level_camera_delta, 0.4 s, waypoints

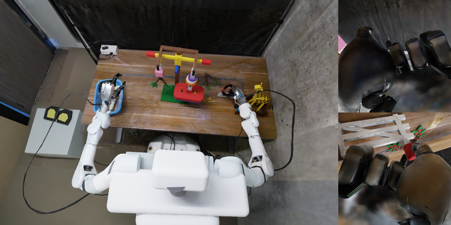R 403 1154 626, -59 71 38, -54 1 -84, 18, tips -25 -148 236, -25 -174 238, -7 -144 142, 13 -145 137, 32 -150 128. L -285 896 566, 52 26 81, -28 -84 46, 37, tips -35 145 233, -35 192 233, -12 152 144, 5 158 133, 24 163 123. Camera 1254, 0 93 36, 100 0 0

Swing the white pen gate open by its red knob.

R501499513500500500482i500500500 L500500500500500500502t500500500i500500500
